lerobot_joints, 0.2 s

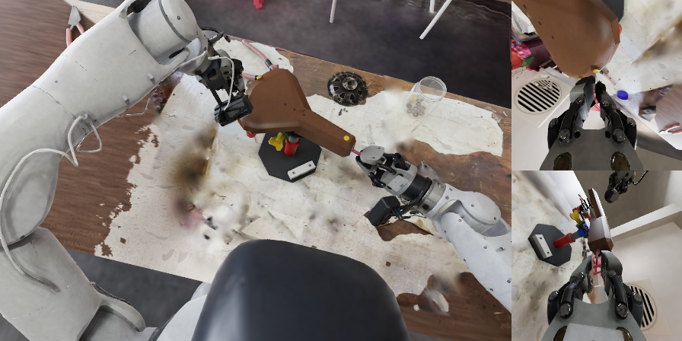R joints 29 -18 -36 -105 -71 -1 -39, 461 -150 217, 38 93 -4, 40 -12 91, 16. L joints 119 67 -120 -74 82 -33 49, 546 158 270, 28 -37 -88, -40 79 -46, 0. Camera 159 27 868, 31 7 -95, 22 -98 0
{"right_j1.pos": 28.9, "right_j2.pos": -17.7, "right_j3.pos": -36.4, "right_j4.pos": -104.6, "right_j5.pos": -71.3, "right_j6.pos": -0.7, "right_j7.pos": -38.5, "right_grip.pos": 13, "left_j1.pos": 119.4, "left_j2.pos": 66.6, "left_j3.pos": -120.3, "left_j4.pos": -73.8, "left_j5.pos": 82.1, "left_j6.pos": -32.7, "left_j7.pos": 49.3, "left_grip.pos": 0}

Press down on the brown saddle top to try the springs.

{"right_j1.pos": 29.0, "right_j2.pos": -17.4, "right_j3.pos": -36.4, "right_j4.pos": -104.7, "right_j5.pos": -71.4, "right_j6.pos": -0.8, "right_j7.pos": -38.6, "right_grip.pos": 14, "left_j1.pos": 119.4, "left_j2.pos": 66.6, "left_j3.pos": -120.3, "left_j4.pos": -73.8, "left_j5.pos": 82.1, "left_j6.pos": -32.7, "left_j7.pos": 49.3, "left_grip.pos": 0}
